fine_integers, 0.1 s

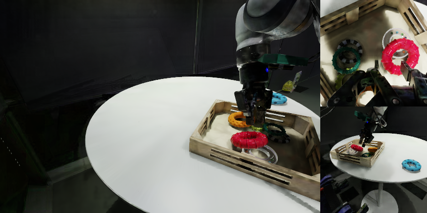R 471 138 71, -42 25 -87, 15 97 20, 46. Camera 281 573 350, 76 -43 -48, -51 -86 -5
47112,13812,7068,-1373,-26702,-3205,4601

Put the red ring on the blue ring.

47149,13794,7030,-1351,-26674,-3173,4504
